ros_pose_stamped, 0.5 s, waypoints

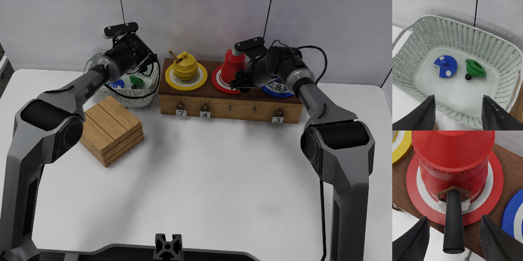R 537 -127 150, 49 29 -82, 51 -86 0, 45. L 543 192 174, 57 28 -77, 37 -93 -6, 40. Camera -205 -59 891, 61 5 -79, 9 -100 0
right_pose: {position: {x: 0.5371, y: -0.1267, z: 0.1504}, orientation: {x: -0.920, y: -0.253, z: -0.290, w: 0.078}}
right_gripper: {position: 0.0453}
left_pose: {position: {x: 0.5432, y: 0.1922, z: 0.1736}, orientation: {x: -0.926, y: -0.168, z: -0.325, w: 0.090}}
left_gripper: {position: 0.0397}

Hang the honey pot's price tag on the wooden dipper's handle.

right_pose: {position: {x: 0.5219, y: -0.1360, z: 0.1764}, orientation: {x: -0.921, y: -0.247, z: -0.291, w: 0.079}}
right_gripper: {position: 0.0458}
left_pose: {position: {x: 0.4641, y: 0.0647, z: 0.1236}, orientation: {x: -0.903, y: -0.007, z: -0.422, w: 0.080}}
left_gripper: {position: 0.0446}
